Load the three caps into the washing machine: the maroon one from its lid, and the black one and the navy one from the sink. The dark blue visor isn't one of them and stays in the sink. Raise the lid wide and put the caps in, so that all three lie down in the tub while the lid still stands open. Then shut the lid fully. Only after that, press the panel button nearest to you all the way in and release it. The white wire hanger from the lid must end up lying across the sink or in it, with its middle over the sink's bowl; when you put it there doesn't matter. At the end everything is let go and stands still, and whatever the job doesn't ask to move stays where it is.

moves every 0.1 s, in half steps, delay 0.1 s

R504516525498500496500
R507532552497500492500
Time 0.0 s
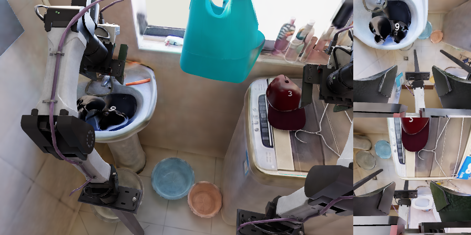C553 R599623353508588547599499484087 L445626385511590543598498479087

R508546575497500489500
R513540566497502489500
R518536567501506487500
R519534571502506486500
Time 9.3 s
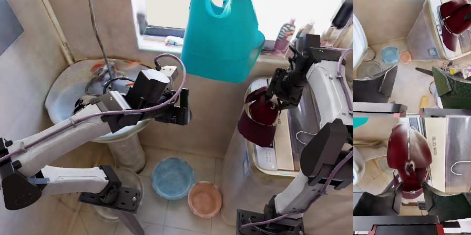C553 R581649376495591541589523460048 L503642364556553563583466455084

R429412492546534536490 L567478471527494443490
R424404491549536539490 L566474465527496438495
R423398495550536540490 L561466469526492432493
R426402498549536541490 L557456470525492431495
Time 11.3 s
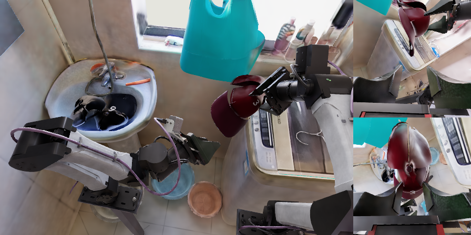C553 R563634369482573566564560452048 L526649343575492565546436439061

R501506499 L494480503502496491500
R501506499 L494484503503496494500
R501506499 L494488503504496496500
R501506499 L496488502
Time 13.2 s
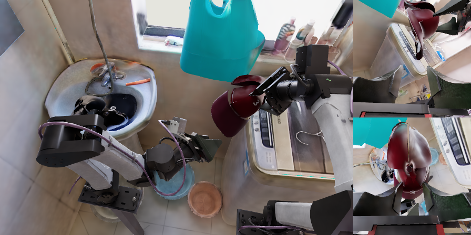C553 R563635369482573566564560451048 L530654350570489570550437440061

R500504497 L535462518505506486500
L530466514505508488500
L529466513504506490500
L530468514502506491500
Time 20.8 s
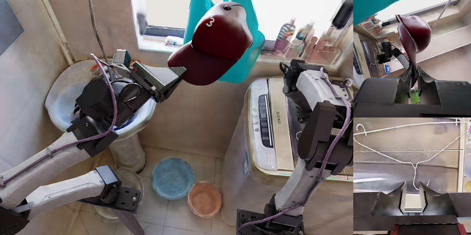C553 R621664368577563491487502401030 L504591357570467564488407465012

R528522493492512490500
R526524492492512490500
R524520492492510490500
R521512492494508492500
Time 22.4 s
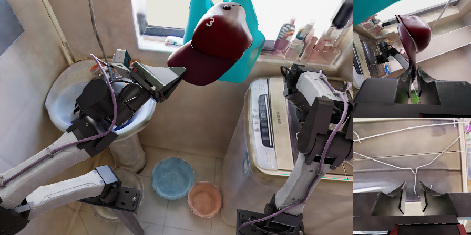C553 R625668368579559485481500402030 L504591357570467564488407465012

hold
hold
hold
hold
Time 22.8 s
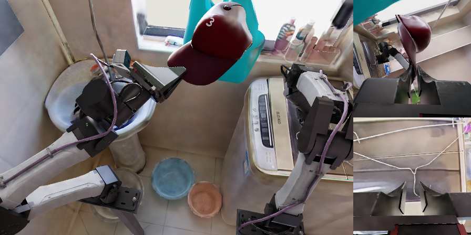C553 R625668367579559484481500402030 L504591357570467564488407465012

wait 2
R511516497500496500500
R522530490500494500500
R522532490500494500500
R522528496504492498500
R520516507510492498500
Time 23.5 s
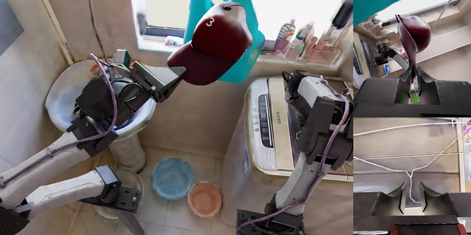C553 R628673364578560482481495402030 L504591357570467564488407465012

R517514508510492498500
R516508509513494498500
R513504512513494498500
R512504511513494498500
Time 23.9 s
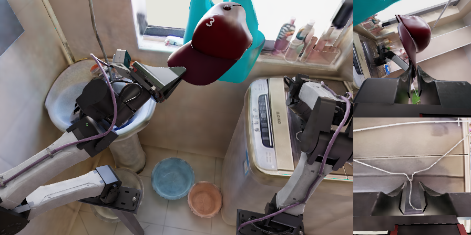C553 R630677364579559483483495402030 L504591357570467564488407465012

R508502510513496498500
R505508507510496498500
R503514506508496500500
R502516504507496501500
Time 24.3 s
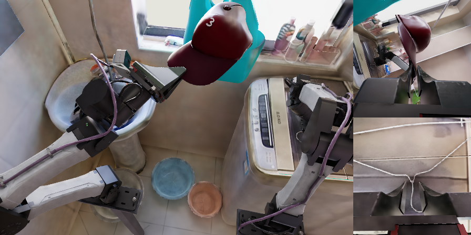C553 R631677364580558485483497401030 L504591357570467564488407465012

R502516504506496503500
R500516503504498504500
R499516501504498504500
R499516501504498504500
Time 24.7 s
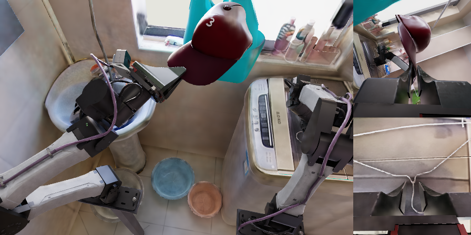C553 R632677365581557486484498401030 L504591357570467564488407465012

R499516501504498504500
R497516500503498506500
R497514500
R497514500
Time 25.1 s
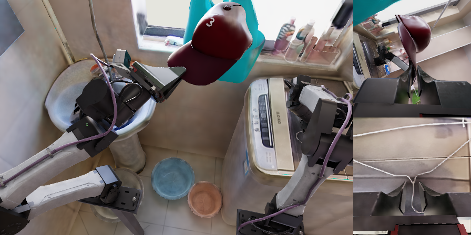C553 R632677365581557487484499401030 L504591357570467564488407465012

R496514499
R496514499
R496514499
R496514499
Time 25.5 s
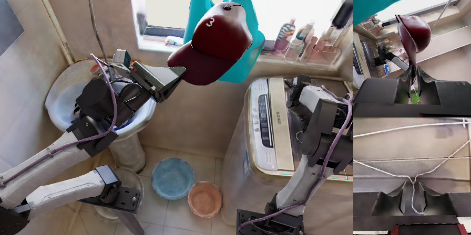C553 R632677365581557487484500401030 L504591357570467564488407465012

R496514499
R494510497500498506493
R494504497500498506493
R494504497500500506472
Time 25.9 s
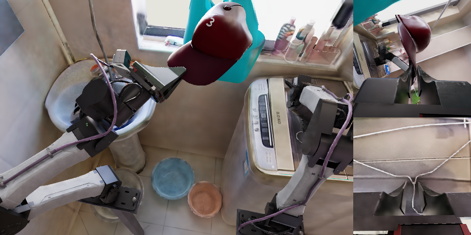C553 R632677365581557488485500401024 L504591357570467564488407465012

R494504500500500506476
R494504500500500506489
R494504500
R493504502
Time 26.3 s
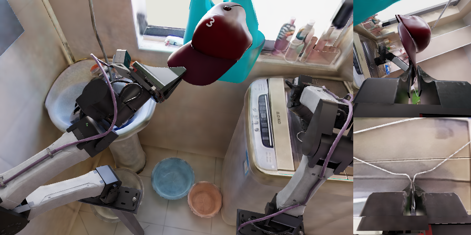C553 R632677365581558488485500401002 L504591357570467564488407465012

R494504500
R494504500
R494504500
R494502500
R494502500
R494502500
R494502500
R494502500
R494502500
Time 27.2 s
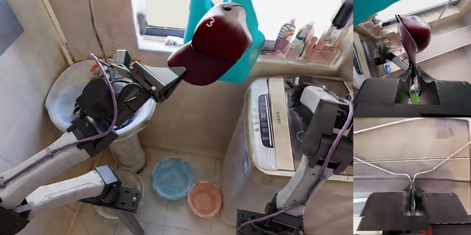C553 R632677365580558488484500401002 L504591357570467564488407465012

R496502499
R496502499
R497502500
hold
hold
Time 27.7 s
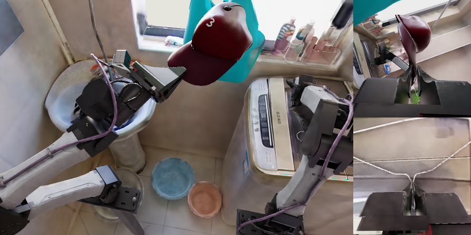C553 R632677365580559488484501401002 L504591357570467564488407465012

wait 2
R499498499
R499494499
R491466492499498501498
R484438485499496501498
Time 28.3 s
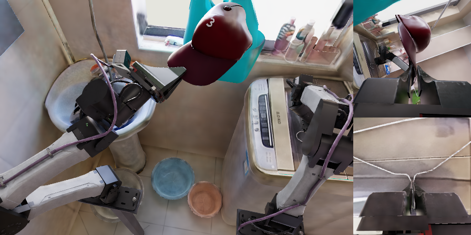C553 R631678365579561488484501401002 L504591357570467564488407465012

R463412472499484510498
R447386463504474514498
R444382463505462512498
R449396464503456508498
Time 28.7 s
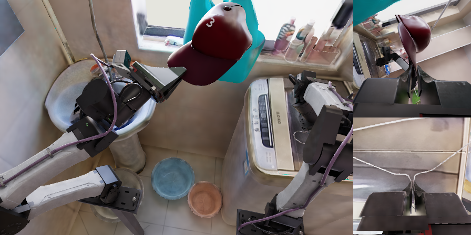C553 R623668361571570495493500400002 L504591357570467564488407465012

R457428467499450504498
R462452471496448502498
R468458479497444497498
R471456490503444494498
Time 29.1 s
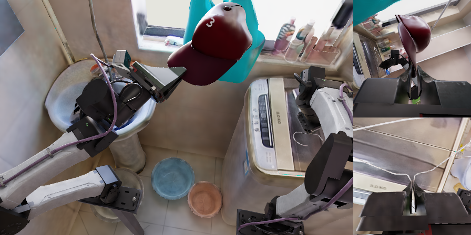C553 R614662354563578509517497401002 L504591357570467564488407465012

R476454497508442491498
R481456507512442489498
R482456514516442488498
R483456519516442488498
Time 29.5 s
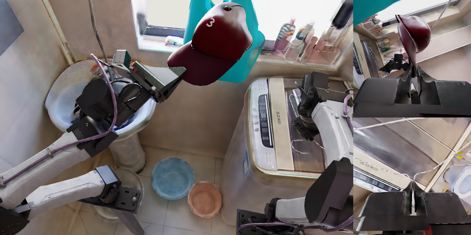C553 R607661349553582522543496410002 L504591357570467564488407465012

R483458522518442486498
R481458524521442486498
R477460525521442486498
R473460527521440486498
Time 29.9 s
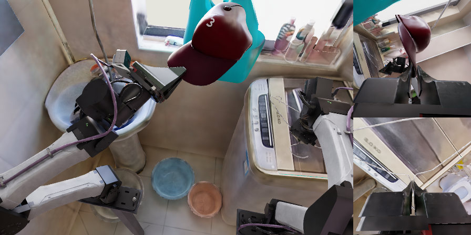C553 R601660346542584535566498425002 L504591357570467564488407465012

R469462531523440486498
R466466531523442486498
R461468535525442487498
R455470540526442486498
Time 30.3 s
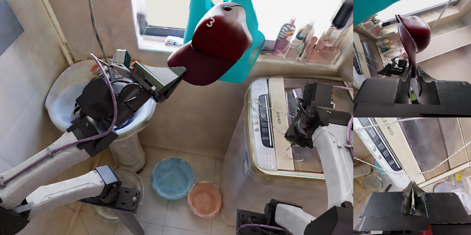C553 R593660345527585545585501447002 L504591357570467564488407465012

R448476545528444487498
R446478548528444487498
R443478551531446487498
R443478554532446488498
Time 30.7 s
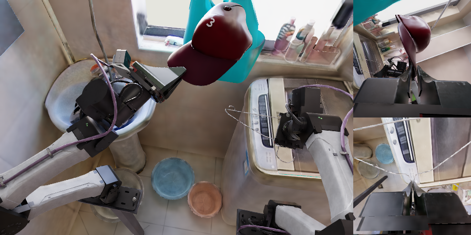C553 R582663346511586550597503474002 L504591357570467564488407465012

R439478555533446490498
R438478557535448491498
R432480563535448494498
R428484565535448494498
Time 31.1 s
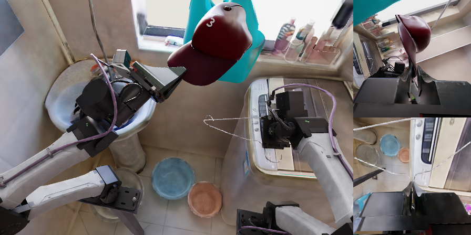C553 R570667347495586551600505502002 L504591357570467564488407465012

R426488570535450497498
R422492572534450498498
R441484571534464498498
R440484575535466500498
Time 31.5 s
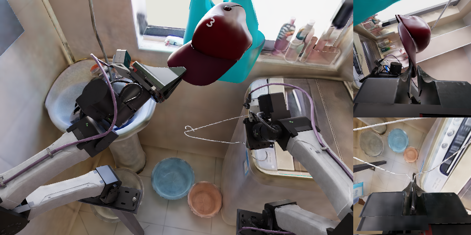C553 R558671349480585548596506528002 L504591357570467564488407465012

R435486578537466501498
R430490577537466501498
R423492579536466502498
R421490585537468504498
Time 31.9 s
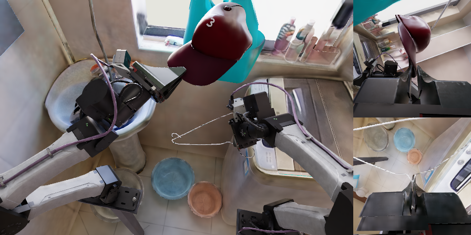C553 R548676353472585544590507544002 L504591357570467564488407465012

R415490588538466505498
R436476583540476506498
R432468587540476509498
R424466596542474511498
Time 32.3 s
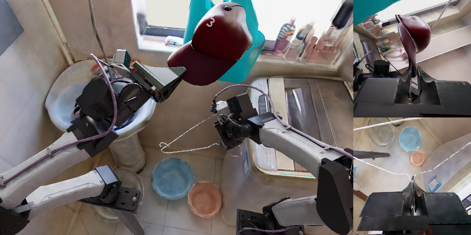C553 R540682356465585539583508556002 L504591357570467564488407465012

R409472601539468511498
R425462592542476511498
R423454597543478512498
R419454602542476513498
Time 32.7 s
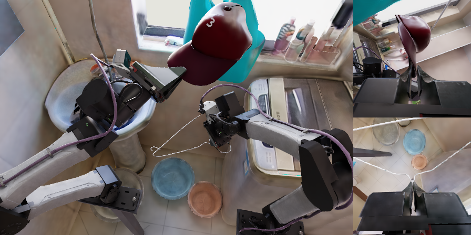C553 R531686360459584535575509566002 L504591357570467564488407465012

R405460614540474515498
R426458597539480514498
R426454597539480514498
R420452603539480514498
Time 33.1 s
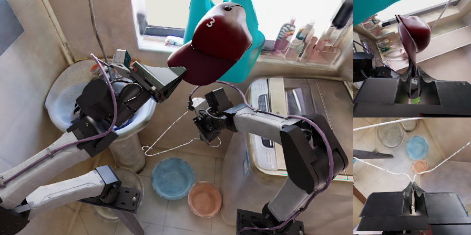C553 R522689367453583531567510573002 L504591357570467564488407465012

R408454617539478516498
R426456597536482514498
R428454597536484514498
R424452602536484514498
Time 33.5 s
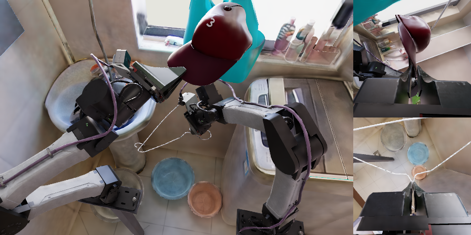C553 R514690376448581529561511579002 L504591357570467564488407465012

R412454615536482514498
R430456596533484514498
R432458590532484513498
R429458590530482511498
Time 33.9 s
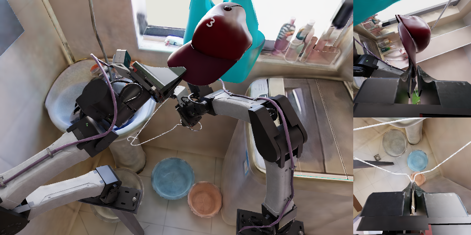C553 R505691386443578528555510583002 L504591357570467564488407465012

R417460603530482511498
R433464580526484510498
R437468573525484509498
R434468576522484509498
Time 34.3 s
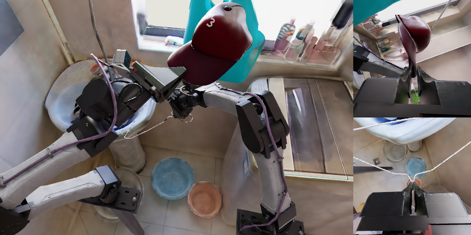C553 R496691396439575526549509587002 L504591357570467564488407465012

R425468589526482510498
R437468573525484509498
R448472558522486506498
R452470553520488507498
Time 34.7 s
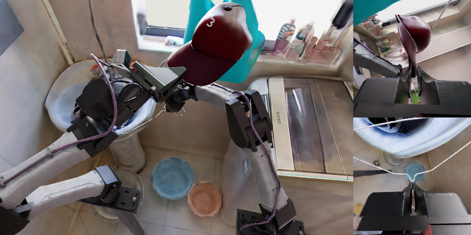C553 R488692405435572524543509590002 L504591357570467564488407465012

R452466556522488506498
R457468550522490506498
R461468543520490505498
R465470539519492506498
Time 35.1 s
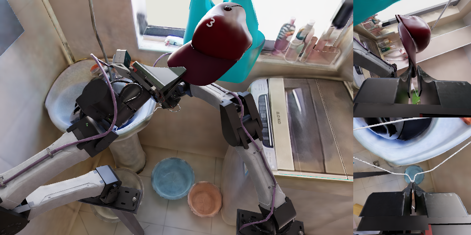C553 R483692410433571522539509592002 L504591357570467564488407465012

R468470538519492506498
R469470537520492505498
R471470538522494506498
R471468538522494506498
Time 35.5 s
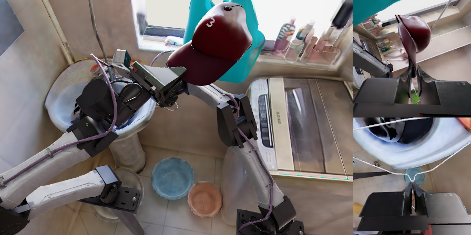C553 R481693412432571520537509593002 L504591357570467564488407465012

R472468534522494506498
R475468531522496506498
R479468527520496505498
R480466528520496505498
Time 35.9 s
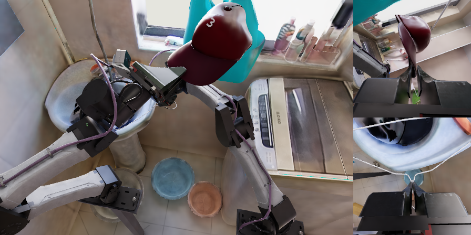C553 R480693412432571519536509593002 L504591357570467564488407465012

R480466528522496506498
R480466528522498506498
R483470525520498505498
R484470526519500506498
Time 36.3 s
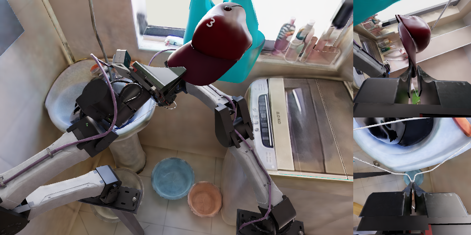C553 R479692413431570519534508594002 L504591357570467564488407465012

R489472527517500505498
R494474524514502505498
R500480518510502504498
R502484513507504501498
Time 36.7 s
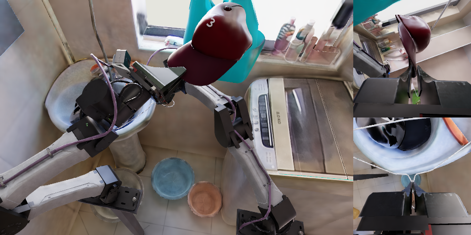C553 R477690415430567523533503594002 L504591357570467564488407465012

R505488507
R504492501
R504494498
R503492497
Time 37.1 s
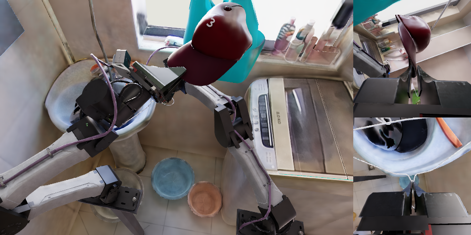C553 R477690416430567525534501594002 L504591357570467564488407465012

R503492497
R503490497
R503490497
R501490499
